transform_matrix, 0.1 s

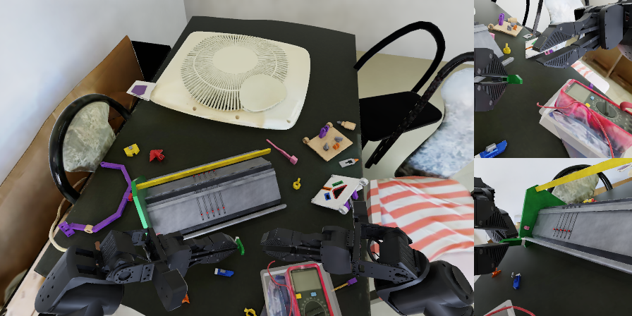R 323 -17 141, 33 86 -38, -48 -20 -86, 18. L 338 69 115, 22 -83 -52, -51 35 -78, 7. Camera 142 78 750, 57 -8 -82, -13 -99 0
right matrix: 0.817 -0.476 0.327 0.323 -0.463 -0.201 0.864 -0.017 -0.345 -0.856 -0.384 0.141; gripper: 0.018
left matrix: -0.833 -0.509 0.216 0.338 -0.432 0.355 -0.829 0.069 0.345 -0.784 -0.515 0.115; gripper: 0.007

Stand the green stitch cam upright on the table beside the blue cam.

right matrix: 0.892 -0.343 0.293 0.310 -0.402 -0.309 0.862 -0.013 -0.206 -0.887 -0.413 0.135
left matrix: -0.896 -0.410 0.171 0.332 -0.377 0.497 -0.782 0.078 0.236 -0.765 -0.600 0.107; gripper: 0.000
